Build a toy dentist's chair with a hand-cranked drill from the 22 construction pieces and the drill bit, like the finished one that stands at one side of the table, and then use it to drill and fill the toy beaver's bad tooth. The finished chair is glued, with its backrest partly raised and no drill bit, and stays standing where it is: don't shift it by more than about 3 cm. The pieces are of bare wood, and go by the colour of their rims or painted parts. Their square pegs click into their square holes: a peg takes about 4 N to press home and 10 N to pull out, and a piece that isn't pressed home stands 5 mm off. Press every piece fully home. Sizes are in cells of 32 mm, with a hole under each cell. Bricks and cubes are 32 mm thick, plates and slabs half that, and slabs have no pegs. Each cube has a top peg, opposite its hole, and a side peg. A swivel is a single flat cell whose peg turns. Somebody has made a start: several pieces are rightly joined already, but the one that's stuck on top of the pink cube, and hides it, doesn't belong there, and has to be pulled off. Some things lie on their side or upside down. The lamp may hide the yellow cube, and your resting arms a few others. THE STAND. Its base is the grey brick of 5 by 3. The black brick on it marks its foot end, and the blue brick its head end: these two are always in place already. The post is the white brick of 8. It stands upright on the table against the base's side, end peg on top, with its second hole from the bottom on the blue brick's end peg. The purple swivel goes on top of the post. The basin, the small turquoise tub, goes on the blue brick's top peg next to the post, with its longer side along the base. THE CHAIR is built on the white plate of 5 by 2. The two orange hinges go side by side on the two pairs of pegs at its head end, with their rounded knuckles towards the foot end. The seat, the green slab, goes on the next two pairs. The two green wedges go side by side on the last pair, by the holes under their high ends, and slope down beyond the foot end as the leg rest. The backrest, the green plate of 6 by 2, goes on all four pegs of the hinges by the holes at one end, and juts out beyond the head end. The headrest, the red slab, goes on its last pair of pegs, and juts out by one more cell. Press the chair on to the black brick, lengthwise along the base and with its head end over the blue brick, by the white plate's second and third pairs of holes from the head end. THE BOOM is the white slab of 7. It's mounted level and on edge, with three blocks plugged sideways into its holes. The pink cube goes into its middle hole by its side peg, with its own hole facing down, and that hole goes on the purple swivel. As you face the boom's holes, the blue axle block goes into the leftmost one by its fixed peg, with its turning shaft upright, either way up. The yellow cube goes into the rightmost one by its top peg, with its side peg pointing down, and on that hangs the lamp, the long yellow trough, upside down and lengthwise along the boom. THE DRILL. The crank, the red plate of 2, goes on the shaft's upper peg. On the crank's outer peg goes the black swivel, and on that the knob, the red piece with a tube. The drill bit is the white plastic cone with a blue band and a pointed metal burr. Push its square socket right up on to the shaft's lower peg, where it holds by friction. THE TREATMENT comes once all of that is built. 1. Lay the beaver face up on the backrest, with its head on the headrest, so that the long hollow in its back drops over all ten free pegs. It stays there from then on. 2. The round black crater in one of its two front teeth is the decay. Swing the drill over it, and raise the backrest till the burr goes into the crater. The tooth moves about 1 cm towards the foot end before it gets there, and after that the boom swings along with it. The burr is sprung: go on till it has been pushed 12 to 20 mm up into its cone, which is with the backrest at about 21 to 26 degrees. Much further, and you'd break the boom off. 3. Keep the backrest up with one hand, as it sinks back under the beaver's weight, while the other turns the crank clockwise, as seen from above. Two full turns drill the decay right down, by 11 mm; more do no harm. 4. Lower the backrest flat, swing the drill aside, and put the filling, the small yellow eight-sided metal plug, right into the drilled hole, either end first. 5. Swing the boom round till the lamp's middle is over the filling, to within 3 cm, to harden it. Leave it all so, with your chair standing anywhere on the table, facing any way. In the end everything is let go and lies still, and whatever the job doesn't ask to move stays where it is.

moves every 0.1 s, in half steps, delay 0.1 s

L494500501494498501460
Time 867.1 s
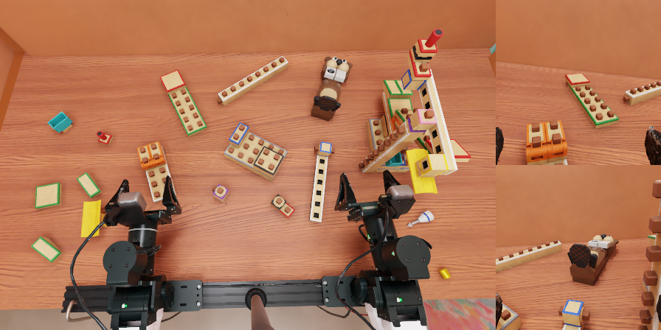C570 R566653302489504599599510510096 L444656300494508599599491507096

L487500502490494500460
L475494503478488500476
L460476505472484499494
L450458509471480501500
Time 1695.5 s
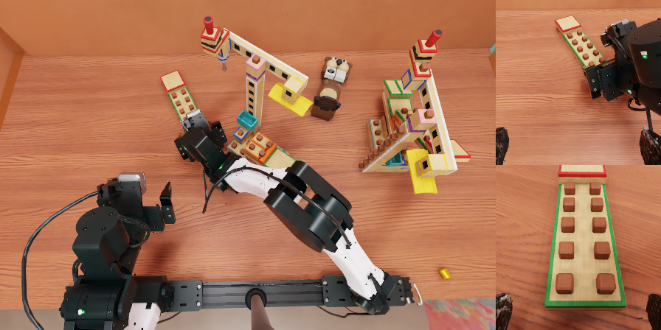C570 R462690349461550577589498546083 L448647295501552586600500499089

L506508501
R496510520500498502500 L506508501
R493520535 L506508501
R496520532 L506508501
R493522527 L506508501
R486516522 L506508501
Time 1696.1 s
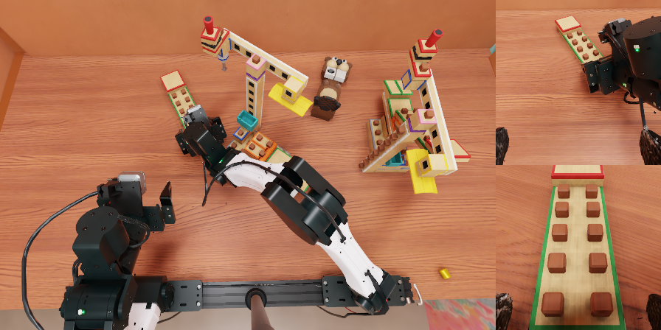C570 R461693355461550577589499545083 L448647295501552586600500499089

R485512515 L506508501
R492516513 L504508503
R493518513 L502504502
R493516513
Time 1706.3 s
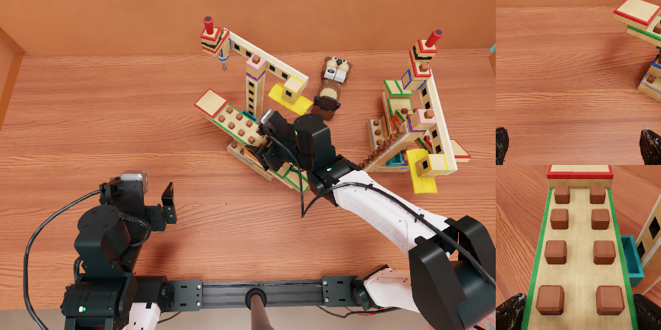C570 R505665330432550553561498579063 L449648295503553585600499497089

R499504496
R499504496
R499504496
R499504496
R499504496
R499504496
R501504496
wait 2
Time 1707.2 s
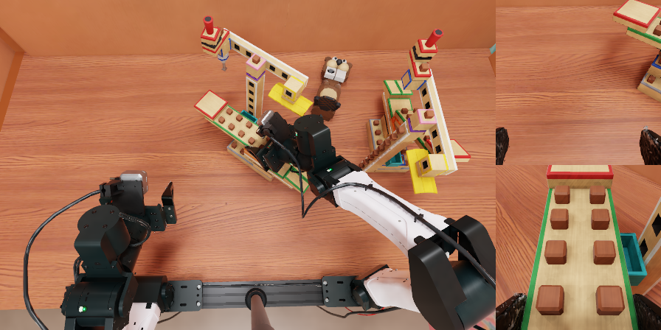C570 R505666330432550553560499580063 L449648295503553585600499497090

hold
hold
R500498500498502502490
R498498500495504503490
R498498500495504503490
R498498500495502503490
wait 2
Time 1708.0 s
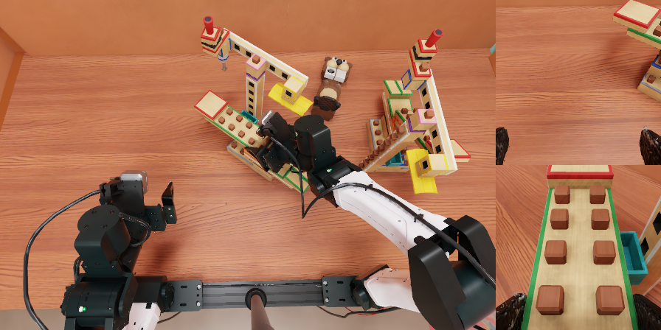C570 R505666330431550552561500579063 L449648295503553585600499497090

hold
hold
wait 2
R500496502
R500496502
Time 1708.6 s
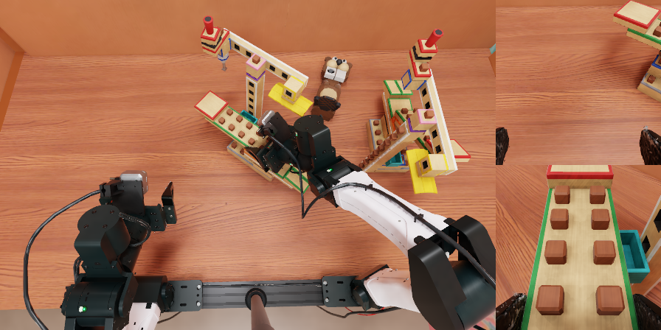C570 R505666329431551552561501579063 L449648295503553585600499497090

R499494504
R499494504
R499494504
R499494504
R499494504
R499494504
R499494504
R499494504
R499494504
R499494504
R499494504
R497494504
R498494502
R498496502
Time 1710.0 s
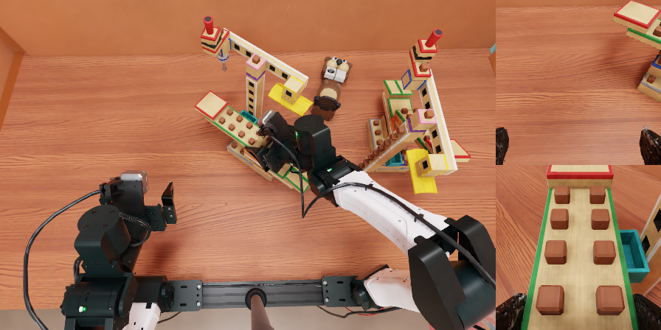C570 R505666330431551552561502579063 L449648295503553585600499497090

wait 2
R498500502
R496504501498500500490
R498512498
R499518494496500499490
R500516492
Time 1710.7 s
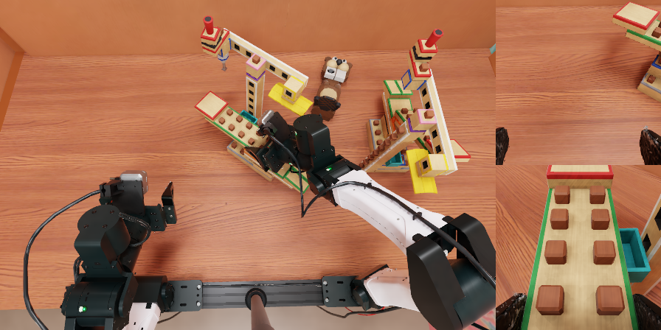C570 R505667330432551552561502579063 L449648295503553585600499497090

R500516492496498499490
R503518494496500499490
R505520497496504499490
R505516497
R503516496498504500490
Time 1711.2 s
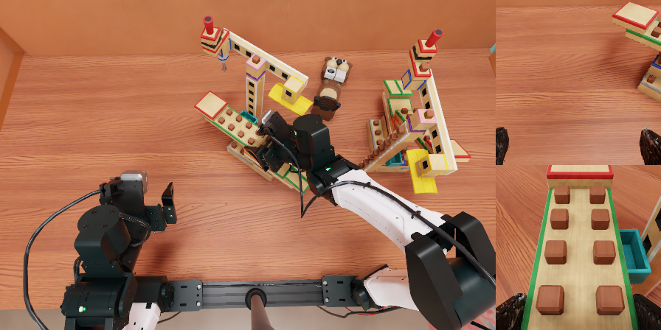C570 R505667330431551552561502579063 L449648295503553585600499497090

R501516494498500500490
R500518490498496498490
R502520488496498497490
R506520491497500495490
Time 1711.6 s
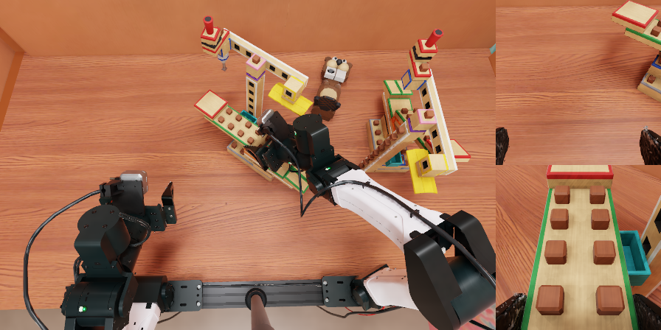C570 R505667330431550552561503579063 L449648295503553585600499497090

R503516493
R501510494498500498490
R501510494
R501510494
R501510494
R501510494
R501510494
R503510496
R503510496
R503510496
R503510496
R503510496
R503510496
R503510496
R505510497
R505510497
R503510496
R503510496
R503508496
R505510497
R505510497
R503508496
R503508496
R503510496
R505510497
R505510497
R505510497
R505514493496500497490
R508518489493500495490
R506520489493500495490
R506518489493500495490
R506520489493500495490
R506520491495498495490
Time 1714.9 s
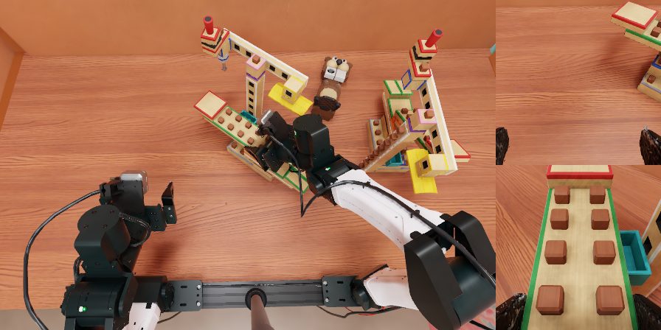C570 R505667330431551552561502579063 L449648295503553585600499497090

R506522489490502498490
R505524487486504501490
R507528485484504499490
R511532486484504497490
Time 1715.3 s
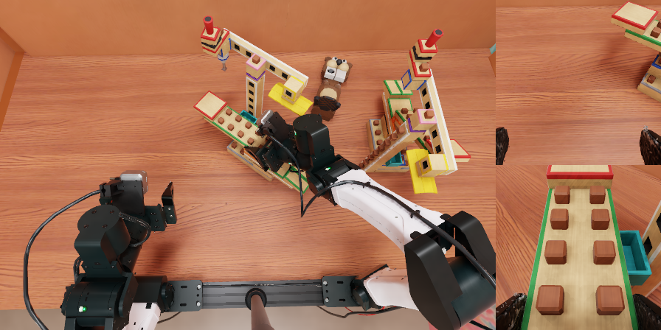C570 R505667330431551552561501580063 L449648295503553585600499497090

R510532488489502494490
R510532490494500491490
R508530489493500493490
R507530487489502496490
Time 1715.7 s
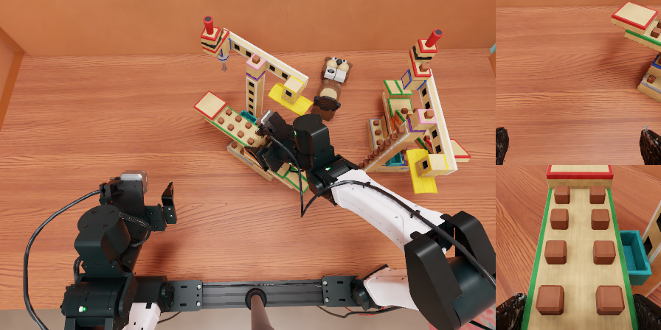C570 R505667330431551552560501580063 L449648295503553585600499497090

R508530487488504498490
R508530487488504498490
R508532487486504497490
R508530487488504498490
R508530487488504498490
R508530487488504498490
R508532487486504497490
R508532487486504497490
R508520489491502496490
R506510491490502498490
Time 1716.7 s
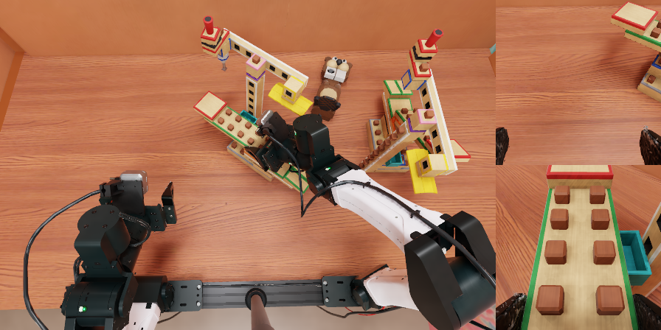C570 R505667330431551552560501580063 L449648295503553585600499497090

R503498493494502499490
R501488496
R500480498498500500490
R496468501
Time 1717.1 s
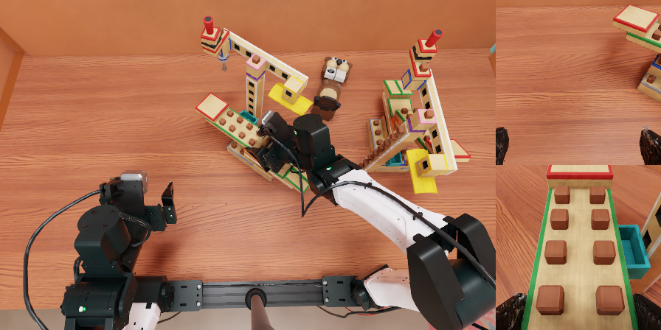C570 R506667330433553551561502579063 L449648295503553585600499497090

R493454505505498505490
R491444506509498506490
R491446506509498508490
R493446507511498508490
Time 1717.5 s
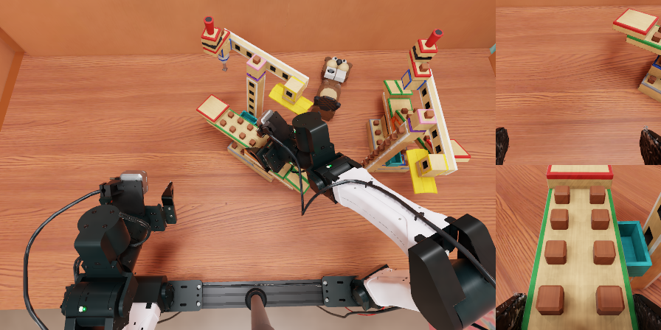C570 R506668329433556550561503579063 L449648295503553585600499497090

R493446507511498508490
R491448506511498508490
R491446506511498508490
R491446506511498508490
R493446507511498508490
R493446507511498508490
R491446506511498508490
R491446506511498508490
R491446506511498508490
R491446506511498508490
R491448506511498508490
R493452507511498508490
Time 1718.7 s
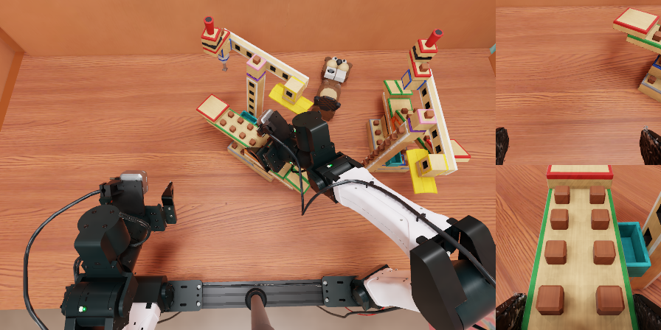C570 R506666329433555550561503579063 L449648295503553585600499497090

R492464509509498506490
R493474507507498505490
R493474507505498505490
R493476507505498505490
R491474506507498505490
R491474506507498505490
R493474507507498503490
R493476507507498503490
R493474507507498503490
R494474509507498503490
R494474509507498503490
R493474507507498503490
R493474507507498503490
R495486505506498503490
R496496501
R496502499504500501490
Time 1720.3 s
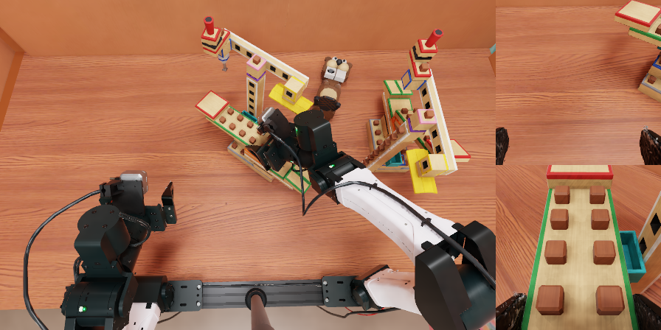C570 R506664329433554551562502579063 L449648295503553585600499497090

R499510496
R500518492
R500522492
R500526492502502498490
